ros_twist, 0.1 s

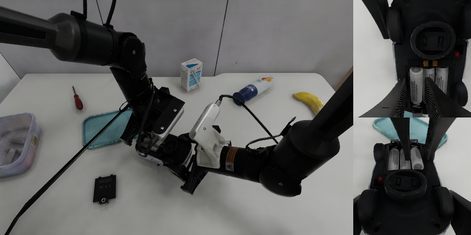R 244 -25 68, 46 74 -49, 87 -48 9, 80. L 290 26 84, -3 -20 -98, -87 48 -7, 20. Camera 3 -15 465, 66 -2 -75, -2 -100 1

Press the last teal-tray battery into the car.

right_twist: {linear: {x: 0.000, y: 0.000, z: 0.000}, angular: {x: 0.00, y: 0.00, z: 0.00}}
right_gripper: {position: 0.038}
left_twist: {linear: {x: 0.009, y: 0.003, z: 0.002}, angular: {x: 0.00, y: 0.00, z: 0.00}}
left_gripper: {position: 0.019}
